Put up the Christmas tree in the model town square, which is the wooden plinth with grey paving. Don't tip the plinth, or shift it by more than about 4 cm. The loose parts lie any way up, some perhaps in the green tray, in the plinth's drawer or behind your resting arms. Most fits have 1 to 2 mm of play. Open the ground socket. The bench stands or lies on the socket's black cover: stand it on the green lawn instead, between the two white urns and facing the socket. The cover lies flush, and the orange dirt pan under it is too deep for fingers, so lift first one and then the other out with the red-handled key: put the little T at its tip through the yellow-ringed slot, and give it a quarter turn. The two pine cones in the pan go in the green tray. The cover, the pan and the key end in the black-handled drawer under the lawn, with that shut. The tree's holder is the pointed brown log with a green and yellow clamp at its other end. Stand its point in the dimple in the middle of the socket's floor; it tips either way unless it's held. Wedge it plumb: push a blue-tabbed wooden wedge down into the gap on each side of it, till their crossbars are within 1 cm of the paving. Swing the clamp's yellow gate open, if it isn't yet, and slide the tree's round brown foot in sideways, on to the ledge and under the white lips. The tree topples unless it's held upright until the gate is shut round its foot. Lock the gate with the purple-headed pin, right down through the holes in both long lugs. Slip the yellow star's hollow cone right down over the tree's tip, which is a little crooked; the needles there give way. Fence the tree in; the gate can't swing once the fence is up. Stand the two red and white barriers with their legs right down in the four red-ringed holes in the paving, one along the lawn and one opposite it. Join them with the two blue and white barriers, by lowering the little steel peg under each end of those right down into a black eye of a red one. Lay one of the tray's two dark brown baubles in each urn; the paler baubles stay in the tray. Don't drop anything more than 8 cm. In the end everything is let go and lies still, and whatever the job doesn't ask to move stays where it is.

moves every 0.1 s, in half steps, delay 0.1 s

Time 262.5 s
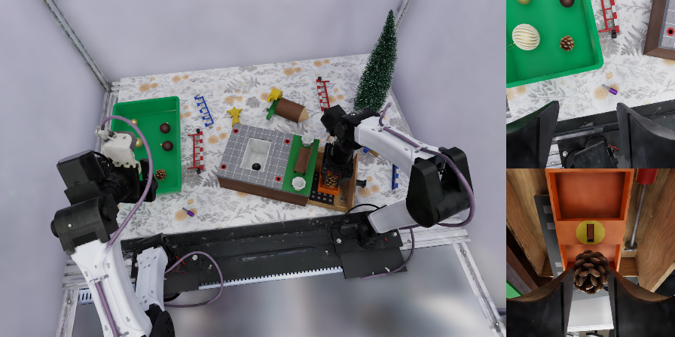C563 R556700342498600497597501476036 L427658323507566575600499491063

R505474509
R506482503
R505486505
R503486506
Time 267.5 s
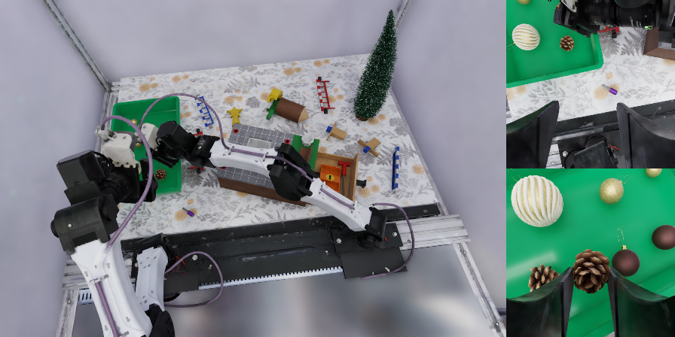C563 R415702368419548533527482594036 L427658323507566575600499491063

R483524490503500506490
R483518490503498506490
R483518490503498506490
R481518490503498506490
R481518490503498506490
R481518490503498506490
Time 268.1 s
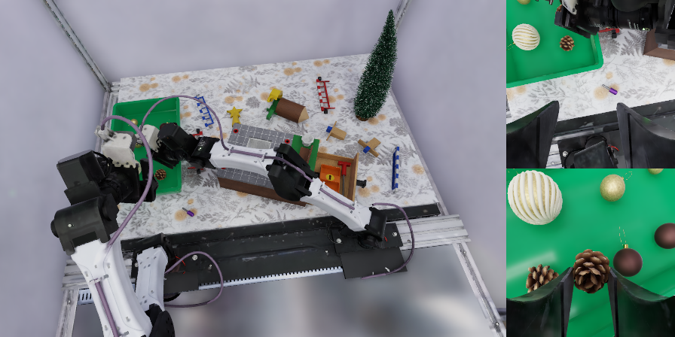C563 R415702369419548533527481594036 L427658323507566575600499491063

R483518490503500506490
R487514490501500506490
R491504495
R494494501
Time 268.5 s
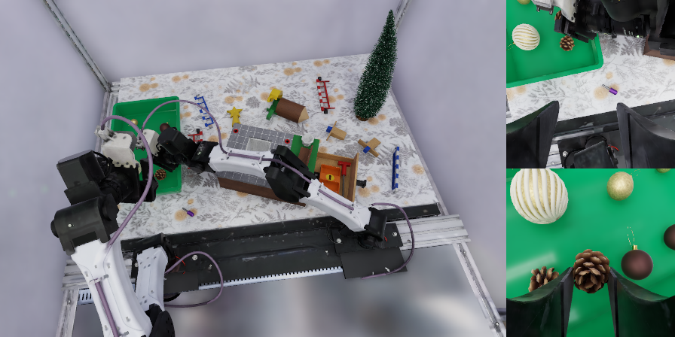C563 R414706366418547532526481595036 L427658323507566575600499491063

R495486507
R499488508
R501494506
R502494504
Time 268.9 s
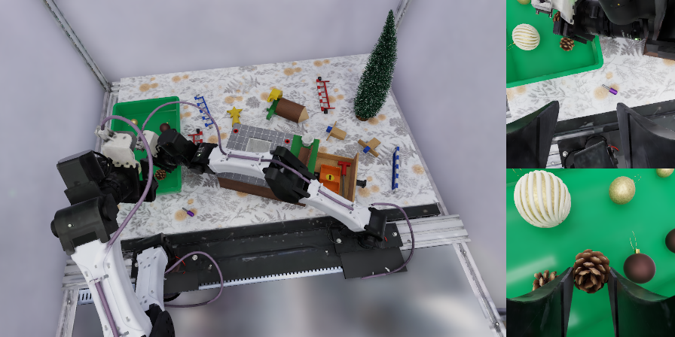C563 R413705367417545533527481594036 L427658323507566575600499491063

R502494504
R502494504
R502494502
R500494502
R500494500
R500494500
R500496498
R500494498
R500496498
R500496500
R500494500
R500496500502500500514
R500496500500500500513
R502498500500500500512
hold
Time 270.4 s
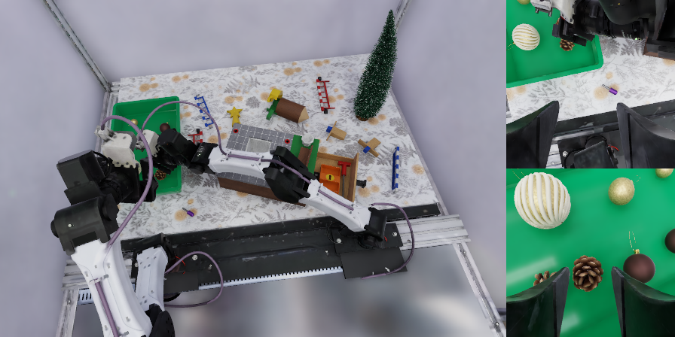C563 R413705367417545533527481594048 L427658323507566575600499491063

hold
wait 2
R508486497
R515474494502500502500
R538458488
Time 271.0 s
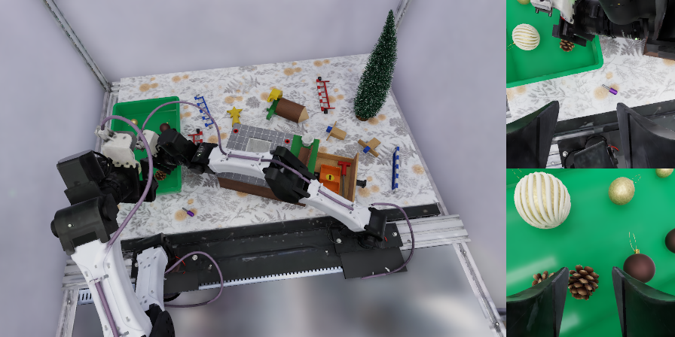C563 R414707366418547533527481595048 L427658323507566575600499491063

R554428488
R577396493500502496500
R589374496497500490500
R600354508498500486500
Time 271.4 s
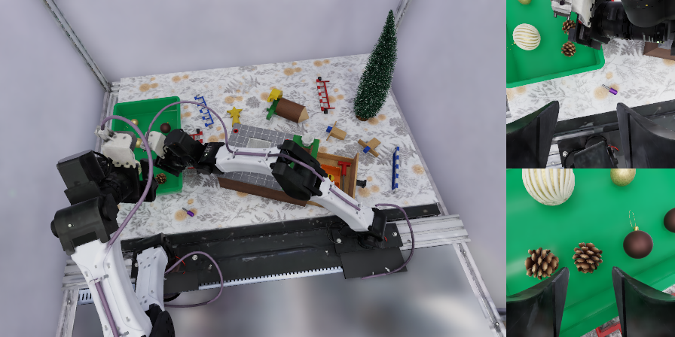C563 R423698363419550532526481595048 L427658323507566575600499491063

R617356512496502481500
R636378506495500475500
R648406495491498471500
R662442479490496465460
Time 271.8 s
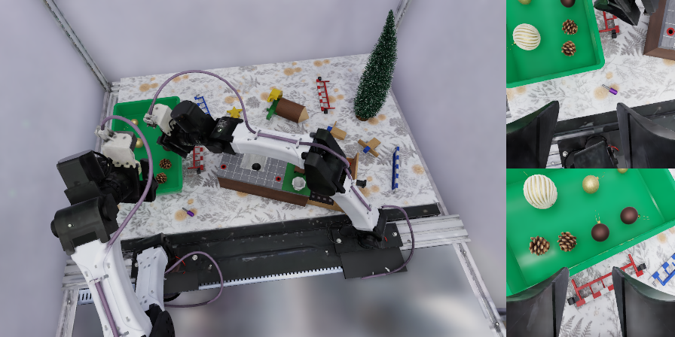C563 R439672366422552535529481594048 L427658323507566575600499491063

R670466472488496462460
R679486465486494462463
R680494461486494464492
R681502455486494466500
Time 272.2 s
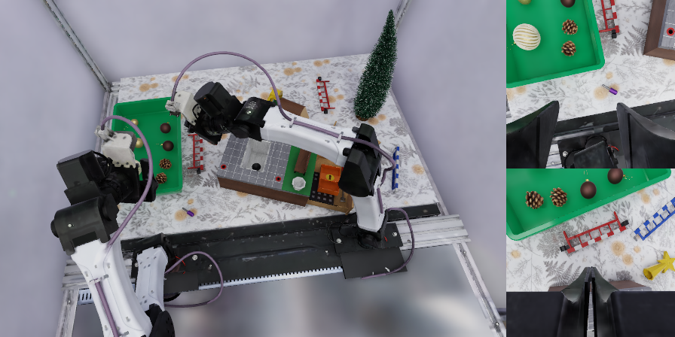C563 R463665363431564533528482594000 L427658323507566575600499491063

R677508448486494468500
R679518435482492468500
R680528427480492465500
R676536422478492465500
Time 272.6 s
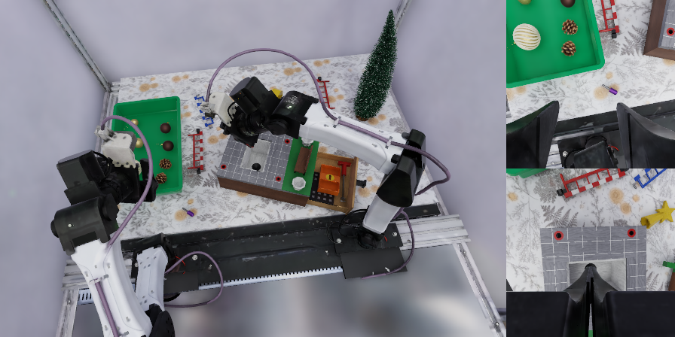C563 R489662356440574530527484595000 L427658323507566575600499491063

R673542420478492467500
R665548419479494469500
R661554416479494471500
R651566415479494473500
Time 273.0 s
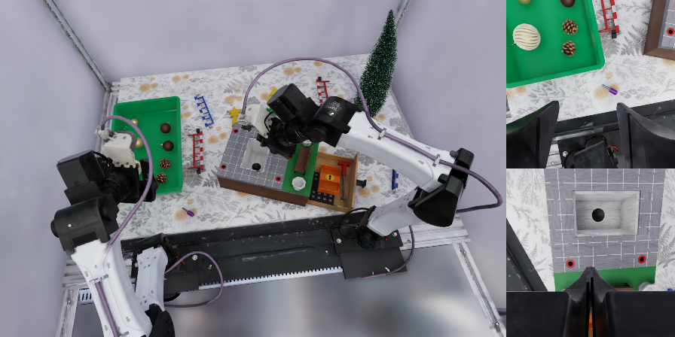C563 R513665346449582525526487596000 L427658323507566575600499491063

R643576414479494475500
R633596415477494477500
R625610414477494477500
R606616424478494481500
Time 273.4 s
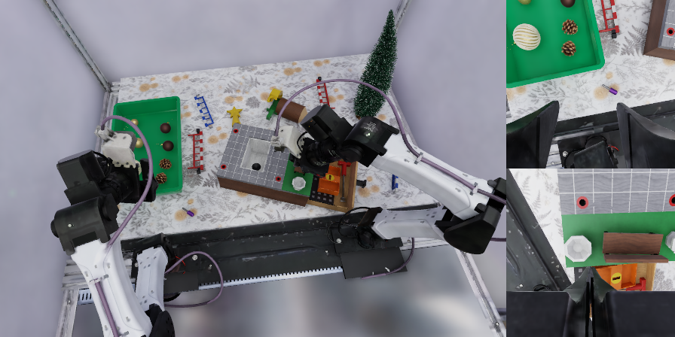C563 R534676335456587520526491596000 L427658323507566575600499491063

R591614430482494484500
R567600445483494488500
R552590456487494492500
R523582477490496497500
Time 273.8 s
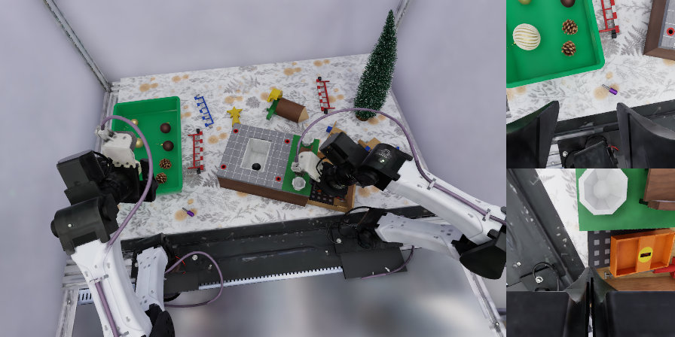C563 R547690326461591515526495596000 L427658323507566575600499491063

R501584492494496499500
R490578497494496499500
R488572497494496497500
R495550493492496497500
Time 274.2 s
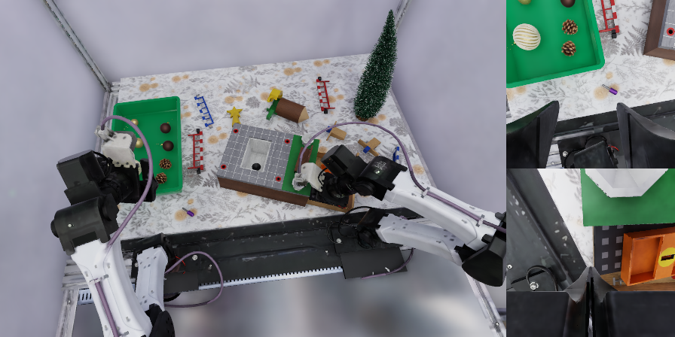C563 R548701325463592514526496596000 L427658323507566575600499491063

R501534488491496495500
R503520488493496495500
R504518486493496495500
R506518487493496495500
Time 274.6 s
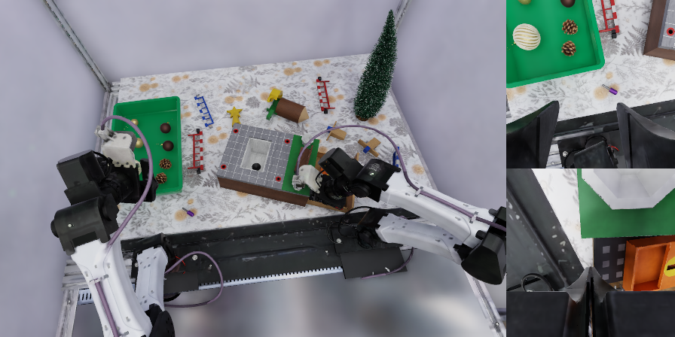C563 R548703325463592514526496596000 L427658323507566575600499491063

R506518487491496495500
R506518487491496495500
R506518487491496495500
R504516486493496495500
R503512488494496497500
R501506492
R498502496
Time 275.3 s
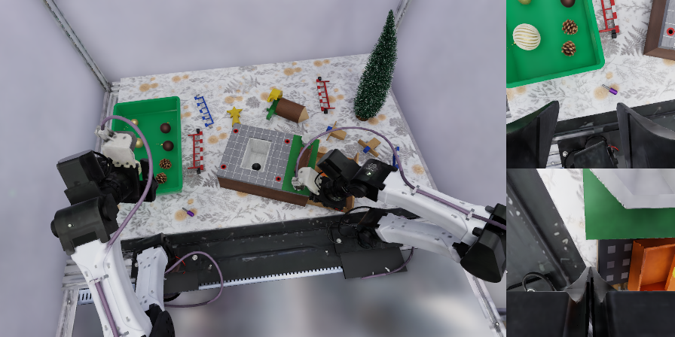C563 R549705324464593511526499597000 L427658323507566575600499491063

hold
hold
hold
R499498510502498502500
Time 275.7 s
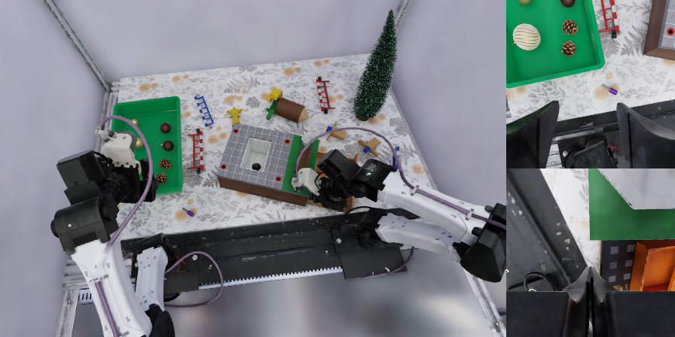C563 R548705324464593510525499597000 L427658323507566575600499491063

R498496518
R499496524
R501494528
R505492529
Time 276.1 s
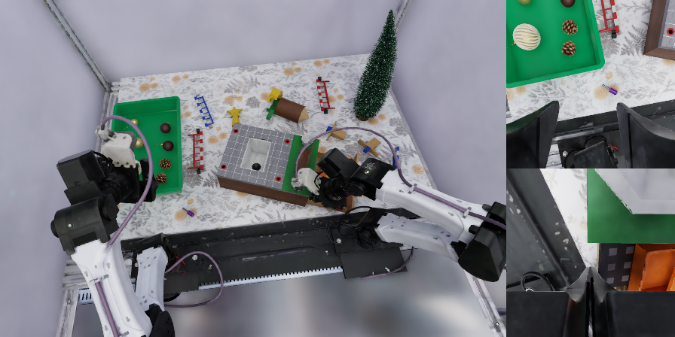C563 R549706325465593508523500597000 L427658323507566575600499491063

R507490529504504502500
R505488527506504501500
R505488527508504499500
R503488525510502499500
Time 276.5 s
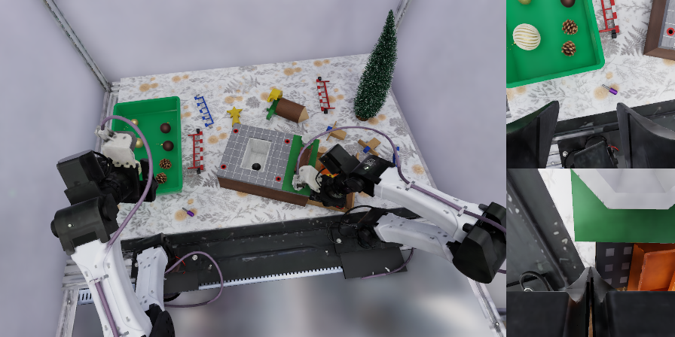C563 R549707325463593505523504597000 L427658323507566575600499491063

R503486525510504499500
R503486527510504497500
R505486527510504497500
R503486525510504499500
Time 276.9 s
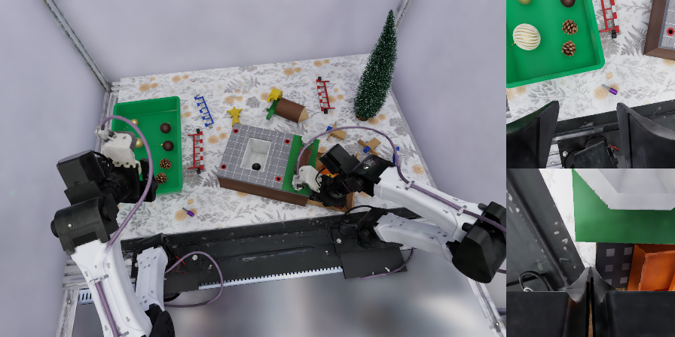C563 R549707325463593504523505597000 L427658323507566575600499491063

R501488524510504499500
R500490520510502499500
R500492518510502499500
R499496512506502501500
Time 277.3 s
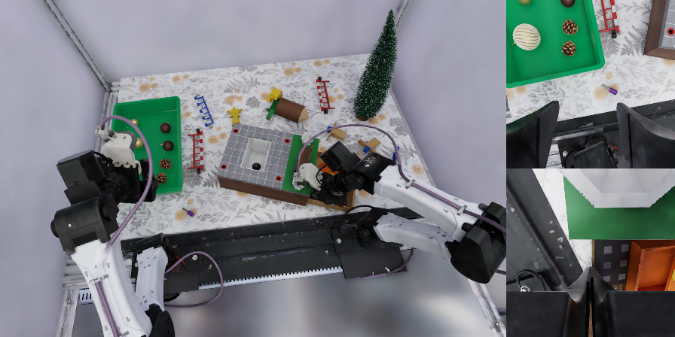C563 R550705329465593511525498597000 L427658323507566575600499491063

R497502494
R498504484492498503500
R496504481492498503500
R496504481492498503500
R498504482492498503500
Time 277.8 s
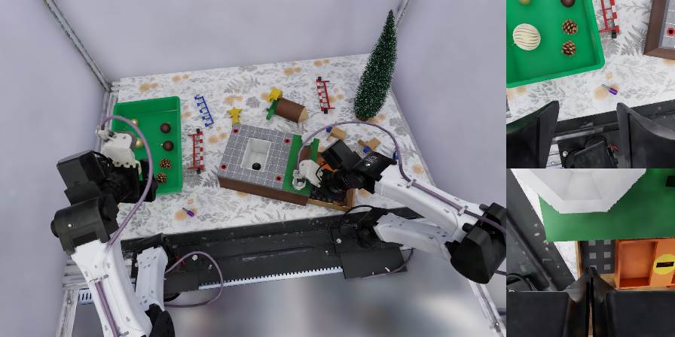C563 R550704330465593513525496597000 L427658323507566575600499491063

R500506484492500501500
R502506486492500499500
R503508488494500497500
R505506491
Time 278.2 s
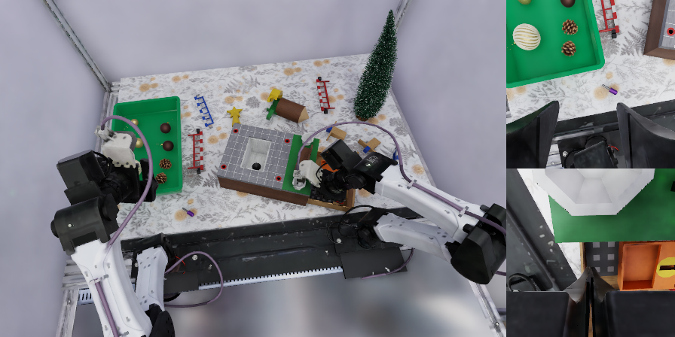C563 R549704329463592511524498597000 L427658323507566575600499491063

R505506493
R505506495
R504506496
R502506498
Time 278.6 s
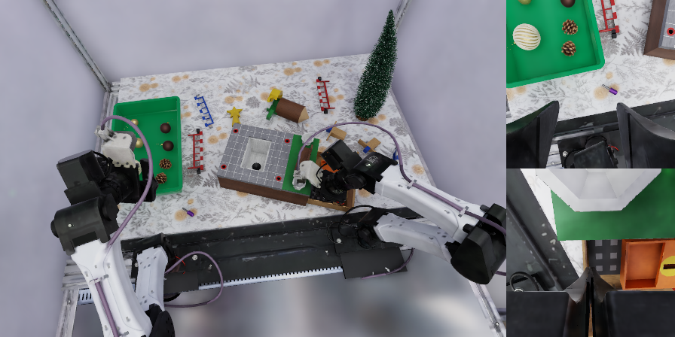C563 R549704329463592511525499597000 L427658323507566575600499491063

R502506498
R502504498
hold
hold
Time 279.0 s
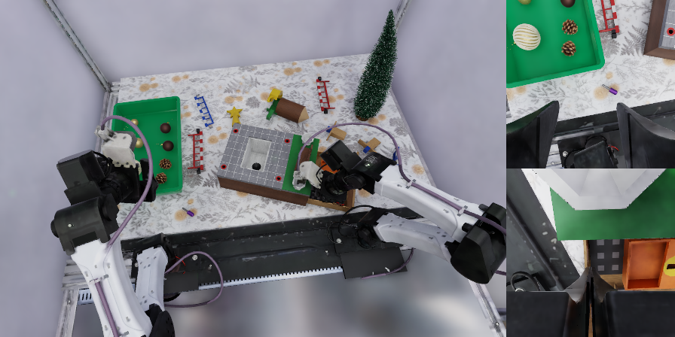C563 R550705328464593510525500597000 L427658323507566575600499491063

hold
R506486497500500498500
R513472493498500498500
R523446495498506498500
R530418504500512502500
R555402527507538507500
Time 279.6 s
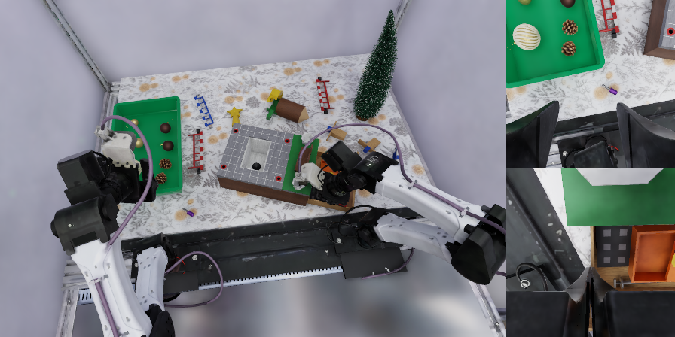C563 R552701327466594508527502596000 L427658323507566575600499491063

R584404540511560509500
R608430541509576509500
R614450538509580511500
R614476544513578512500
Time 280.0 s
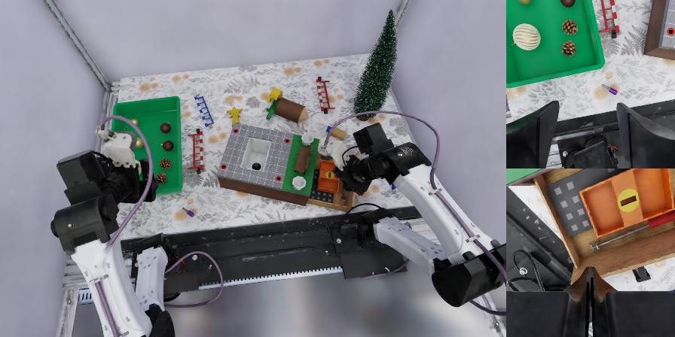C563 R568690334470591527565498576000 L427658323507566575600499491063

R614490556523576511500
R616516562527572509500
R621542567530572506500
R581574548520546502500
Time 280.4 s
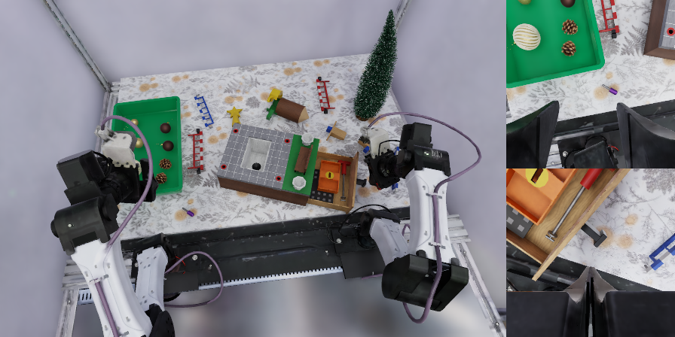C563 R587694339483588544593499536000 L427658323507566575600499491063

R544586533514520500500
R498558532512504497500
R478522534512506497500
R467490544517506496500
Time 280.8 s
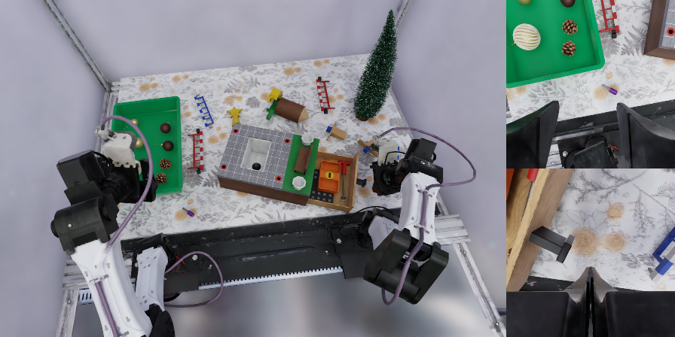C563 R588707339485589543596502528000 L427658323507566575600499491063

R467482544517510496500
R455488541512516497500
R439490541510518501500
R422488545512516503500
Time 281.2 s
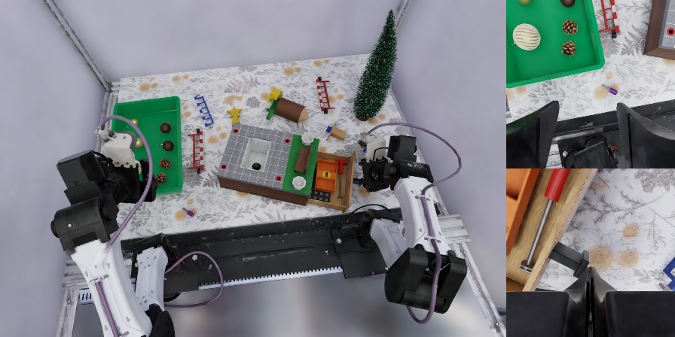C563 R580706343487588546595498530000 L427658323507566575600499491063

R416488546511516505500
R414488546511516507500
R412488544509514507500
R422482545513514508500
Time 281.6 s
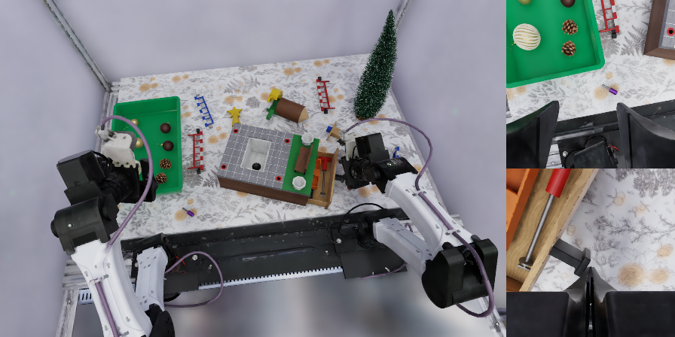C563 R567708344487589544595498532000 L427658323507566575600499491063

R432472550515514508500
R447464554519514510500
R457460559523514511500
R461460560525510511500
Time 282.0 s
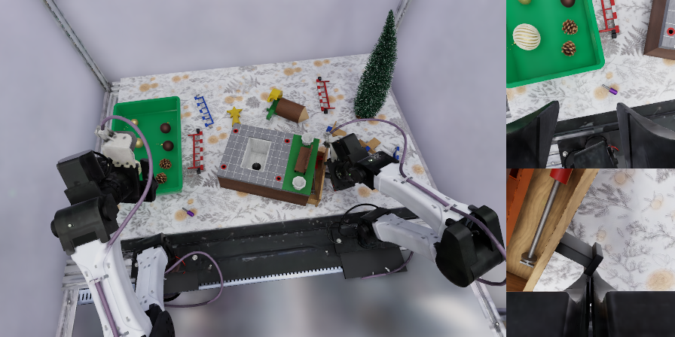C563 R560710343488591539595499530000 L427658323507566575600499491063

R463460560525508509500
R463462554521504509500
R464464550519502506500
R468464549519502506500
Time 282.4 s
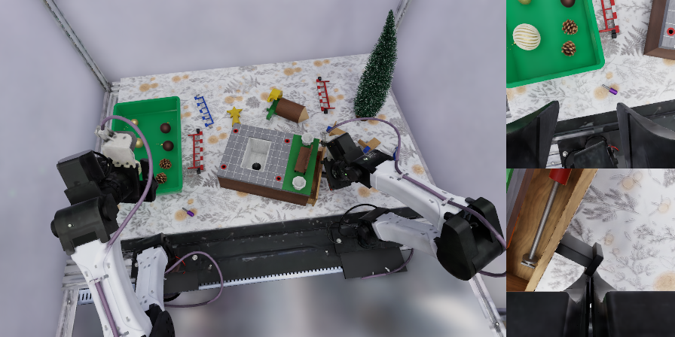C563 R557710344489591539595499530000 L427658323507566575600499491063

R472464547521504509500
R476464548521504511500
R478464548521504511500
R478464548521502509500
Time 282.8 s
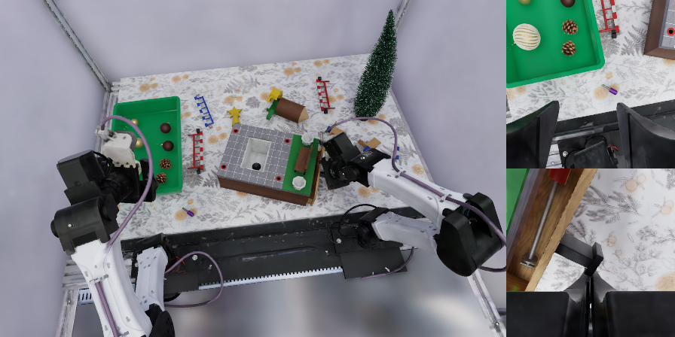C563 R557710344489591539596498530000 L427658323507566575600499491063

R478464546521502509500
R478464546521502509500
R481468544519502508500
R486476537517502506500
